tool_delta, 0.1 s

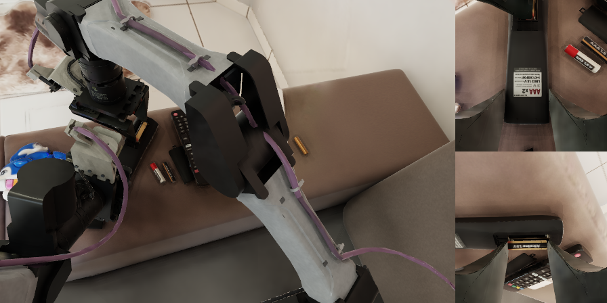R -98 538 317, -1 100 1, 31 0 95, 43. L -121 559 215, 26 51 82, 95 0 -30, 46. Camera 578, 13 88 45, 99 -15 0

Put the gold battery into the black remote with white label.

R499502500499499501487 L496501500500498499484
